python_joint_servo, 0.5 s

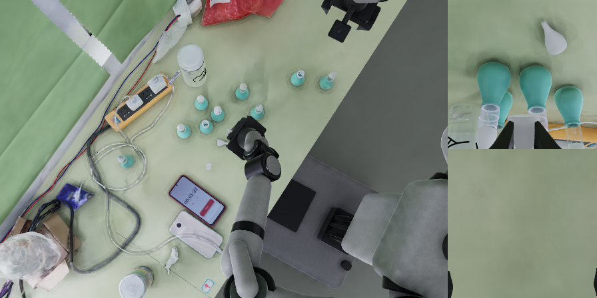R joints -52 98 -68 -106 -3 -3 -56, 293 -464 187, 0 0 -100, 100 -2 0, 89. L joints -70 17 -98 -95 -59 2 -53, 418 -62 111, 48 -7 -88, 14 99 0, 12. Camera 362 101 1157, 6 -11 -99, -89 -46 0
right.servo_j([-0.909, 1.717, -1.188, -1.843, -0.048, -0.054, -0.982])
right.gripper.move(0.089)
left.servo_j([-1.218, 0.304, -1.712, -1.655, -1.029, 0.030, -0.921])
left.gripper.move(0.012)

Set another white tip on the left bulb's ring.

left.servo_j([-1.188, 0.352, -1.885, -1.569, -1.523, 0.369, -0.694])
left.gripper.move(0.008)
